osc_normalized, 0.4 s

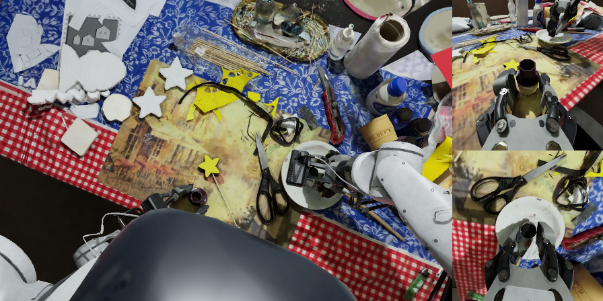R 356 -130 39, -8 45 -89, 98 18 0, 32. L 210 82 33, 84 -52 -16, -53 -85 0, 44. Camera 193 6 1028, 14 6 -99, 38 -92 0

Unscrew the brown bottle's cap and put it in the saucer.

[-0.001, -0.003, -0.057, 0.000, 0.000, 0.000, 0.76, 0.000, 0.000, 0.000, 0.000, 0.000, 0.000, 0.55]
